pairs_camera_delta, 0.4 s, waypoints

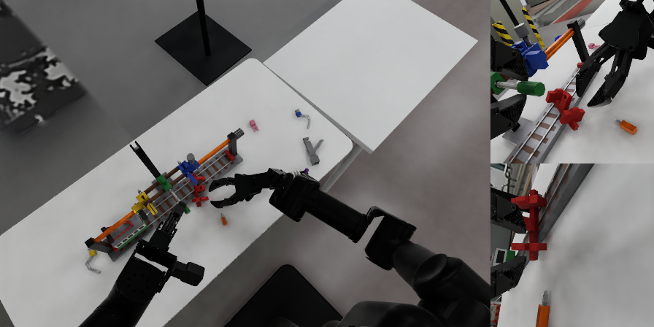R -113 111 1041, -83 26 49, 18 96 -21, 31. L -193 130 894, 16 -49 86, -51 70 49, 16. Camera 1053, 0 -39 -92

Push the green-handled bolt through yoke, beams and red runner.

R: position x=-24 y=+13 z=+25 rotation rx=+0.0 ry=-0.1 rz=+0.0 grip=-1 | L: position x=+0 y=+0 z=+0 grip=-16
